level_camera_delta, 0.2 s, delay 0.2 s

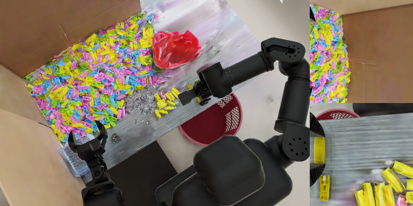R 208 1298 371, 1 100 -1, -48 1 88, 43. L -285 1074 202, -40 30 87, 91 -2 42, 94. Camera 1326, -1 97 26, 100 1 0

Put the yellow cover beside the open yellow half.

R499509501500500501493 L500500500500500500500
